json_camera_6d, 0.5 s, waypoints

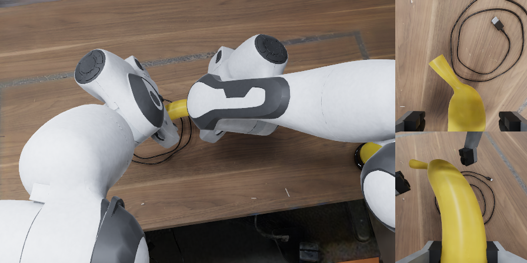R 14 -54 1088, -42 34 84, 12 -90 42, 35. L -73 -42 1067, 41 26 88, -41 -81 42, 69. Camera 1136, 0 -42 -91
{"right": {"position": [0.014, -0.054, 1.088], "rotation": [-0.899, -0.278, -0.337, 0.119, -0.898, 0.423], "gripper": 0.035}, "left": {"position": [-0.073, -0.042, 1.067], "rotation": [-0.818, 0.531, 0.223, -0.409, -0.808, 0.424], "gripper": 0.069}}

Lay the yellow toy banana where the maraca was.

{"right": {"position": [0.014, -0.053, 1.087], "rotation": [-0.899, -0.279, -0.337, 0.120, -0.898, 0.423], "gripper": 0.028}, "left": {"position": [-0.070, -0.042, 1.082], "rotation": [-0.833, 0.505, 0.226, -0.398, -0.831, 0.389], "gripper": 0.069}}
